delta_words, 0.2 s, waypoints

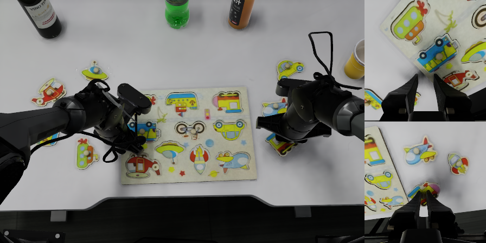R 220 799 240, 1 100 0, 99 -1 -13, 12. L -142 835 240, 0 100 0, 79 0 -61, 33. Camera 853, 0 95 32, 100 0 0

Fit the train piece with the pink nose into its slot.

R left 25 up 8 away 28 tipaway 1 ccw 31 close 12 L left 4 down 11 near 7 tipnear 2 tipleft 1 open 1
